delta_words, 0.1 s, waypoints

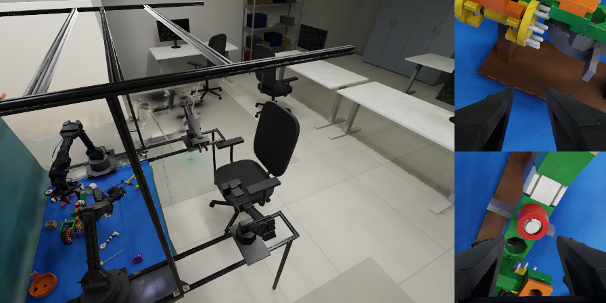R -877 1022 809, 2 100 -1, 78 -1 62, 41. L -769 1095 766, -78 48 -41, -52 -14 84, 24. Camera 1182, 0 63 77, 100 0 0

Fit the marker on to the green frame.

R right 0 tipaway 0 open 1 L right 61 down 9 near 57 tipaway 13 ccw 18 tipright 17 open 1
